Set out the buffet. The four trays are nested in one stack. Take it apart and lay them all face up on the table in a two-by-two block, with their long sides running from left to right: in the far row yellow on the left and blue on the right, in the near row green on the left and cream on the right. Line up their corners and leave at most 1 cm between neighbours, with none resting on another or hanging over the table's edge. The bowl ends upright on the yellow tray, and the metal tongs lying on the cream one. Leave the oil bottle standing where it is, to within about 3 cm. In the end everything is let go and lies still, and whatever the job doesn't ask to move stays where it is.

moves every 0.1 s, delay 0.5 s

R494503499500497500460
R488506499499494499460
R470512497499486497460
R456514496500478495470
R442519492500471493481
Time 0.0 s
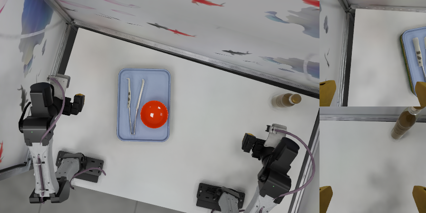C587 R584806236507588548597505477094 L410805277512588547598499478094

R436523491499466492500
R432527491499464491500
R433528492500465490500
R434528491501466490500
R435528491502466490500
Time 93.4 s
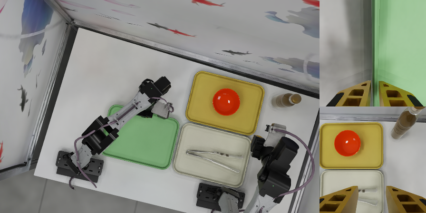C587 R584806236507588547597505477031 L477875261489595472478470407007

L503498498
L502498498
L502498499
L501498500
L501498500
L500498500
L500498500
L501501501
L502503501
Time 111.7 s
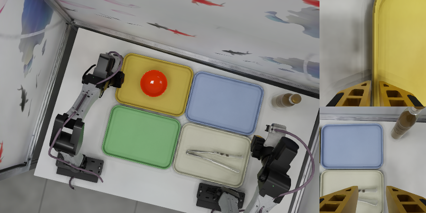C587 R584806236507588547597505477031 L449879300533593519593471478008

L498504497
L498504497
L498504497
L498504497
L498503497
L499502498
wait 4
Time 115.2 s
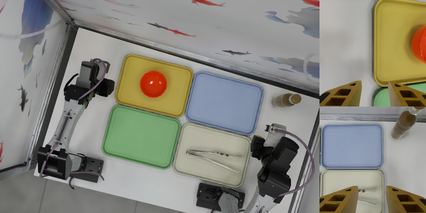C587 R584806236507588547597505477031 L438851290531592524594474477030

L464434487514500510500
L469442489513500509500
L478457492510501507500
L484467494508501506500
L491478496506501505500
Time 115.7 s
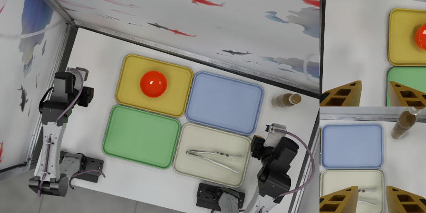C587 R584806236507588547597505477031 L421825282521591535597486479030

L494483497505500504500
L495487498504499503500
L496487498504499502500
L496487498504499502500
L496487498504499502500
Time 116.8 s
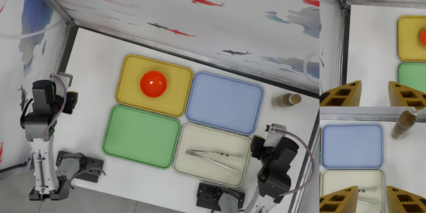C587 R584806236507588547597505477032 L412809278514589543597496476031

L497490498504499501500
L498493498
L499496498
L499497500
L499498500
L499498500
L499498500
L499498500
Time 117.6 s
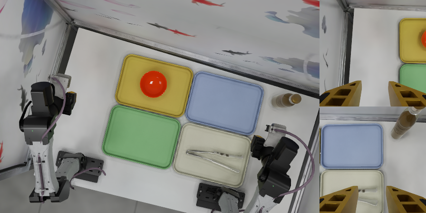C587 R584806236507588547597505477032 L411806277513588546597498477031

L500498500
L500498500
hold
hold
hold
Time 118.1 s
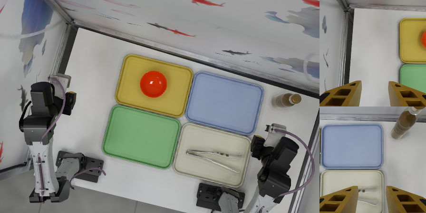C587 R584806236507588547597505477032 L411806277512588546597498477031

hold
hold
hold
hold
hold
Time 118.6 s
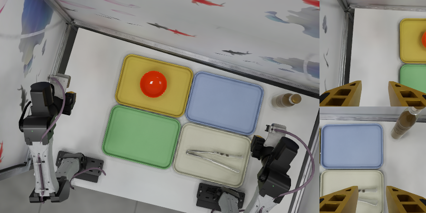C587 R584806236507588547597505477032 L411806277512588546597498477031

hold
hold
hold
hold
hold
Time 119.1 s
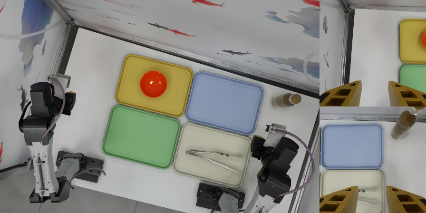C587 R584806236507588547597505477032 L411806277512588546597498477031

done
